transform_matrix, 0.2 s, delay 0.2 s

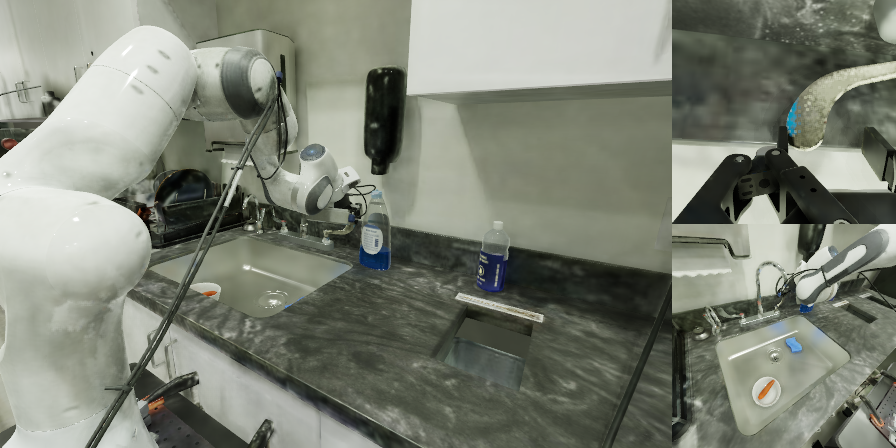R 829 133 105, 71 11 -70, -15 99 1, 58. Camera -100 -441 395, 80 54 -27, 56 -83 0
matrix: -0.691 -0.146 0.708 0.829 -0.097 0.989 0.110 0.133 -0.716 0.007 -0.698 0.105; gripper: 0.058

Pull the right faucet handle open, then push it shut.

matrix: -0.768 -0.165 0.619 0.749 -0.128 0.986 0.104 0.116 -0.627 0.001 -0.779 0.124; gripper: 0.059
